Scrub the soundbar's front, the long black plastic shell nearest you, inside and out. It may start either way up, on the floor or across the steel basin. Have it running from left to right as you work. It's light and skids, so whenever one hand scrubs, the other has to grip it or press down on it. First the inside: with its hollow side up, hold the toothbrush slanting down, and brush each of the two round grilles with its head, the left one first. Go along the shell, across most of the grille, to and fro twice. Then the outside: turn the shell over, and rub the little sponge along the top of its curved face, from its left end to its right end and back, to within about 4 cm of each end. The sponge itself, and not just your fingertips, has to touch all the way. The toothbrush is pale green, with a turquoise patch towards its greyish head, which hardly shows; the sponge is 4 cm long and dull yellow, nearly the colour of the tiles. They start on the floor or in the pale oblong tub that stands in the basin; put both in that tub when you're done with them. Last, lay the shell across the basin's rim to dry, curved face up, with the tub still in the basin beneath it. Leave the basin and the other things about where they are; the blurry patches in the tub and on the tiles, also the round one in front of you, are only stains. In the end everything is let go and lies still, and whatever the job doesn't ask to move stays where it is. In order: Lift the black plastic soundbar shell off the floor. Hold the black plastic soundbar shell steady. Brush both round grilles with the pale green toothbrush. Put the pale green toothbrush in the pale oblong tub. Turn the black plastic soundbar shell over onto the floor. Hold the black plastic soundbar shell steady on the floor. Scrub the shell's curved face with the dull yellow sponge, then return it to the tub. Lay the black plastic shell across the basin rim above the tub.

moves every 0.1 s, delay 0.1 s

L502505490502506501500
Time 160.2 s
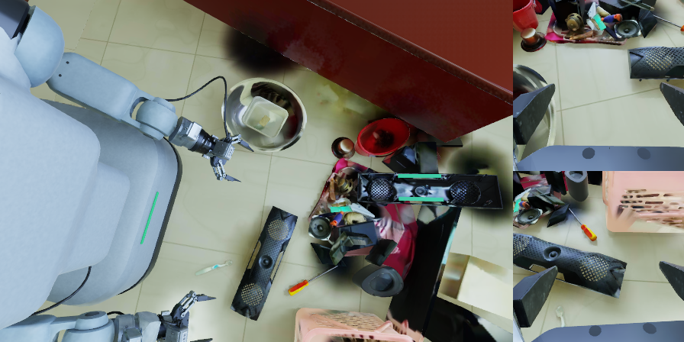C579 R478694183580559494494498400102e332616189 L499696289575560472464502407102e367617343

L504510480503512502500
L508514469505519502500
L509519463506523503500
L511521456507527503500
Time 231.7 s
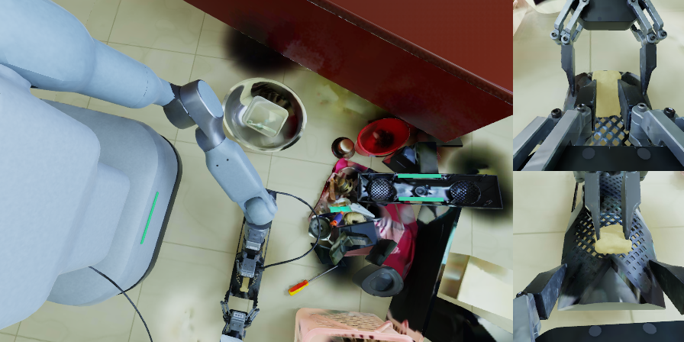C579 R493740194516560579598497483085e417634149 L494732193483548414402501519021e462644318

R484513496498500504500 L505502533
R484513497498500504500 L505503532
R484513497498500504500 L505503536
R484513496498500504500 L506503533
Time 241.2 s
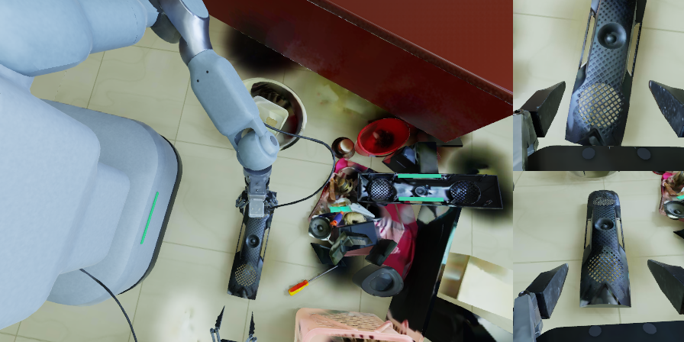C579 R491704187514560579599498483083e401618131 L503715245496586450400500509087e459625358

L495531461500513500506
L500542485501505500500
L500541503
L498528502e493511489
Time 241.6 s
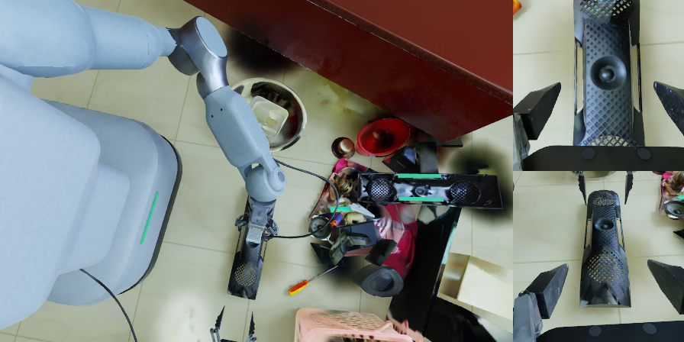C579 R491704187514560579599498483083e401618131 L502728234490586451402501521092e466632345

L499514502e494507495
L499505500
hold
hold
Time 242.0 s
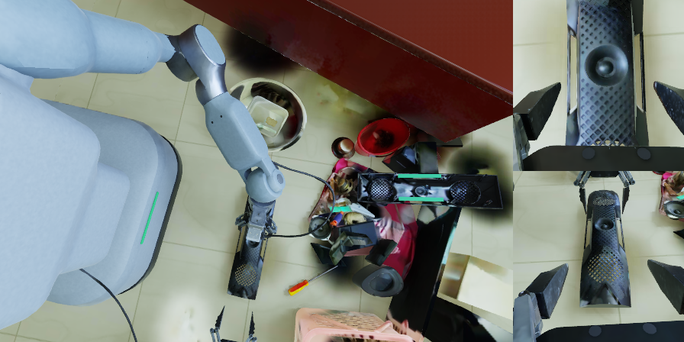C579 R491704187514560579599498483083e401618131 L502732234490587451402500521092e465634342

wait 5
L499509496
L498518492499499500500
L497522492
L495523494
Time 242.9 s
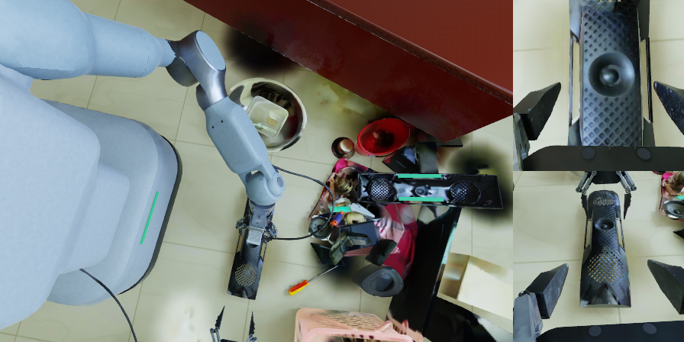C579 R491704187514560579599498483083e401618131 L502736231490586450402501520092e464636339

L497519494
L496517494
L498511498501500500467
L498505501501500500467
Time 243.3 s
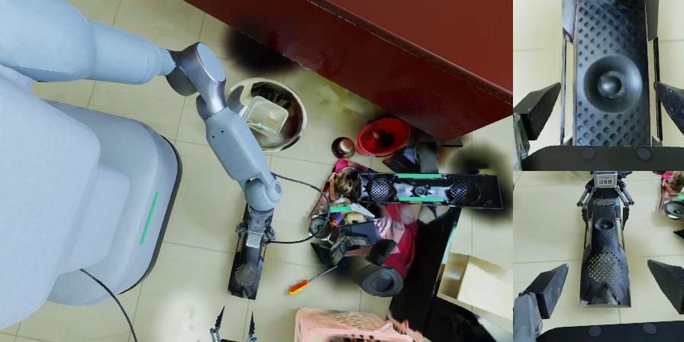C579 R491704187514560579599498483083e401618131 L501742228490586450402500520084e464638335

L499502502501500500475
L499502502500500500486
L499502502500500500486
L499502502501500500486
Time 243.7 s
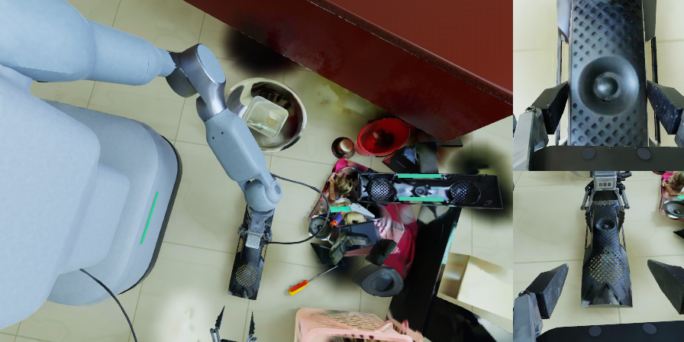C579 R491704187514560579599498483083e401618131 L501742228490586450402501520073e464638334

L499502502
L499502502
L499502502
L499502502
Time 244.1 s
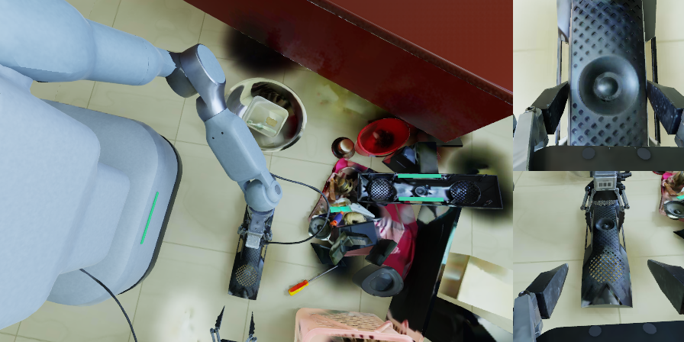C579 R491704187514560579599498483083e401618131 L501742228490586450402500520074e464638334

L499501502
L499501502
L499501502
L500501501
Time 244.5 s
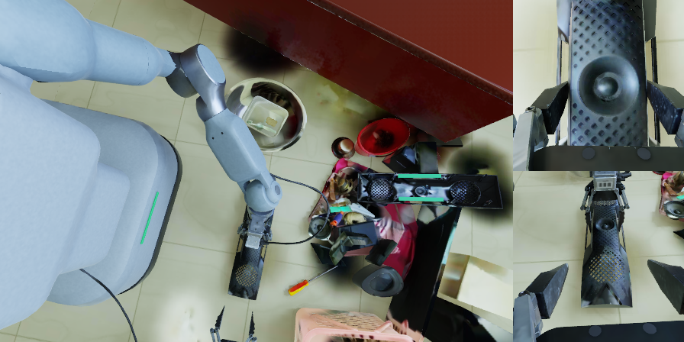C579 R491704187514560579599498483083e401618131 L501742228490586450402500520074e464637336

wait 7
L500488501
L500475501500501500490
L501452506499503500490
L503434508497503499490
L508438529497503498490
